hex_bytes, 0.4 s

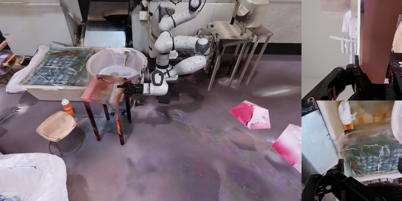R -190 656 1887, -49 87 4, -14 -4 -99, 88. L -216 856 997, -100 -4 -4, -4 100 2, 38. Camera 1371, 1 70 72, 100 -1 0

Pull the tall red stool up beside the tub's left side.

80080080080080080000CA1881CA1C7FA80C80FFFF
